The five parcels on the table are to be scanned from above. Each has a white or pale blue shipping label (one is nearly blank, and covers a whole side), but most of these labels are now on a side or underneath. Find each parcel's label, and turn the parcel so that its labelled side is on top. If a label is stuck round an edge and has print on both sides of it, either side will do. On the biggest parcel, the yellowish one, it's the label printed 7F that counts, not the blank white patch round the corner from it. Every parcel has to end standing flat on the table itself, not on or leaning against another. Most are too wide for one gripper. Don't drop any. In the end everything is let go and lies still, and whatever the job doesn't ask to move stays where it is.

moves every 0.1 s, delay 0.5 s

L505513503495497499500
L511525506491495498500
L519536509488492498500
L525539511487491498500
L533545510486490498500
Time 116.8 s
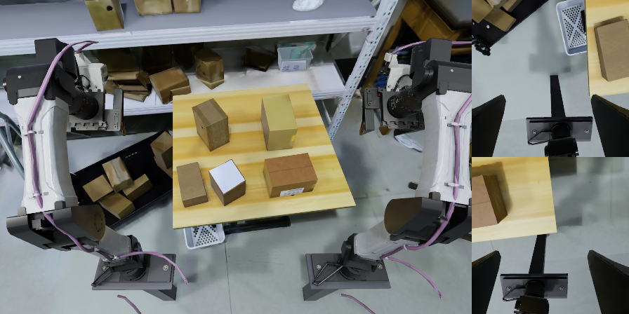C557 R589642363498590543600502501087 L412637362503588548600499497087

L537550511485489498500
L540555510484488498500
L541557510484488498500
L542556508485488499500
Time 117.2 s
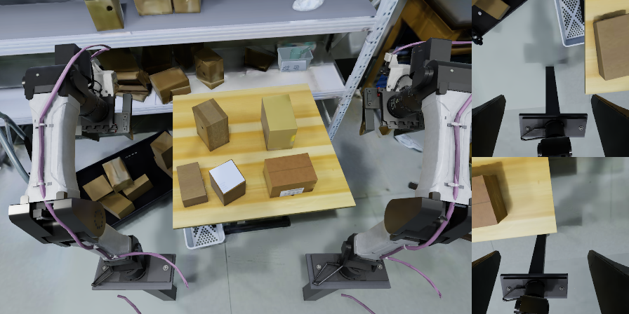C557 R589642363498590543600502501087 L417648364503593536600496501087

L542554507486488499500
L542552506487489499500
L541550506488489498500
L537544506490491498500
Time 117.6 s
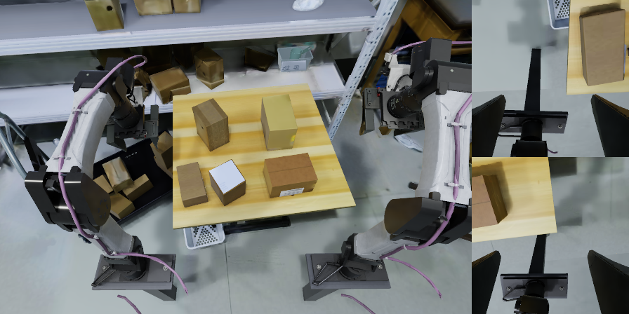C557 R589642363498590543600502501087 L430666368503598519599495509087

L532538505492492499500
L526529504495494499500
L522522504497496499500
L515512502498498498500
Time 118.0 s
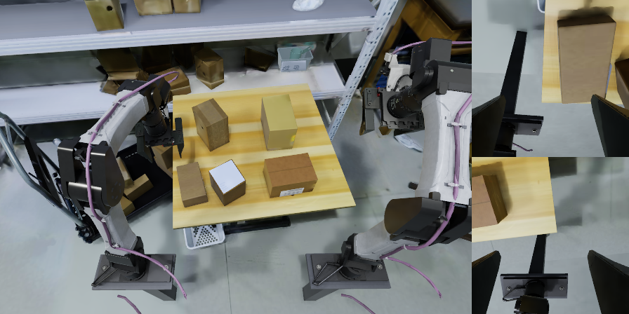C557 R589642363498590543600502501087 L443685371502600504598497518087

L510506501
L507503501
L506502501
L506502501
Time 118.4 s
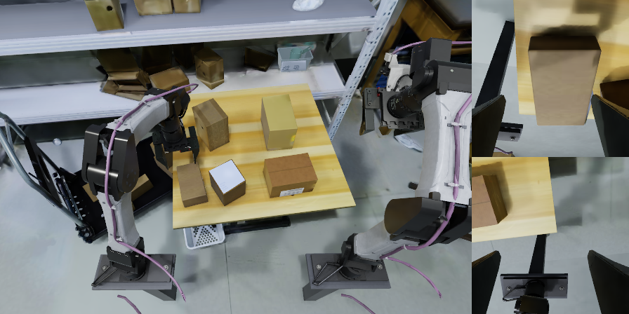C557 R589642363498590543600502501087 L450696372502600497597499524087

L506501501
L506502501
L506502501
L506502501
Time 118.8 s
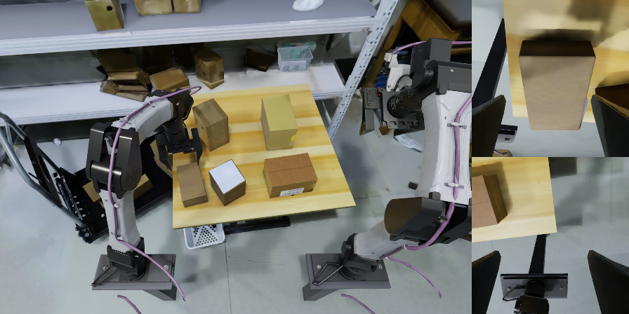C557 R589642363498590543600502501087 L451697372503600496597499525087

L506502501
L506502501
L505501501
L504500501
L502499501
L502499501
L502499501
L501499501
L501499501
hold
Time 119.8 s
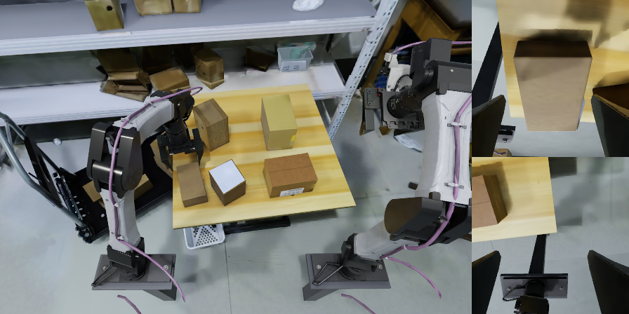C557 R589642363498590543600502501087 L452698372503600495597498525087

hold
L501499501
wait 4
L502503499
L504507498500499501500
L503513496
L500519494
L498524494497499501500
L497526493497500501500
L497523494497500501500
L497523493497500501500
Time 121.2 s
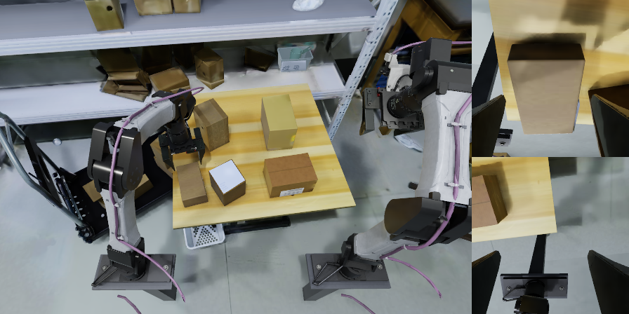C557 R589642363498590543600502501087 L454699373504600497597497525087

L497523493497500501500
L497522493496500501500
L497523493495500502500
L497523493495500502500
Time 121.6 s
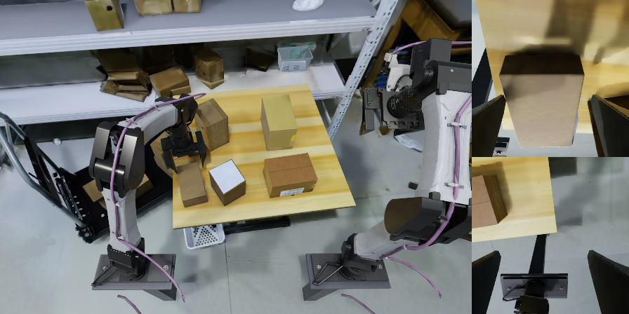C557 R589642363498590543600502501087 L455703373504600498597496525087

L497523493495500502500
L497523493495500502500
L497523493495500502500
L497522493495500502500
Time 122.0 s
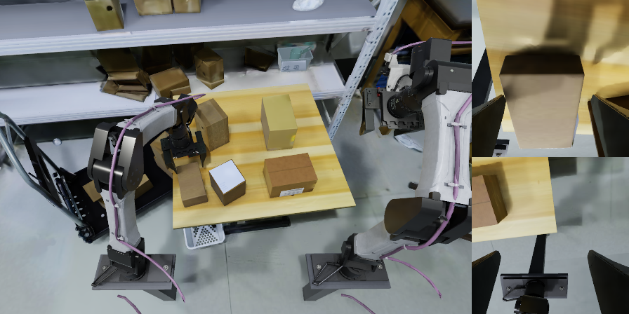C557 R589642363498590543600502501087 L454703373505600500597496525087

L497504499496499507500
L497485504498499512500
L498487504497499514500
L497489507500500513500
L490496503501500509500
L484501497500500506500
L487502496500500502500
L489503494499500499500
L493504498502500495500
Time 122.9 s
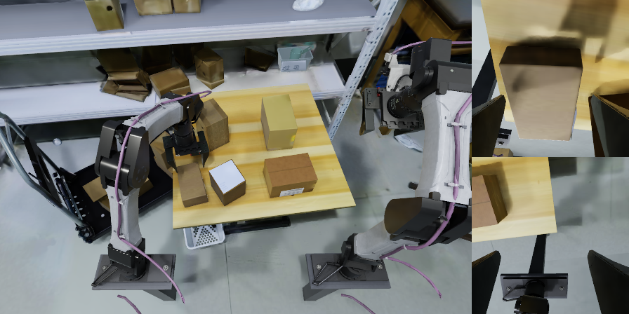C557 R589642363498590543600502501087 L456700373496600495597505525087

L495505499502500492500
L495503498503500491500
L496500499504500490500
L496495500504500493500
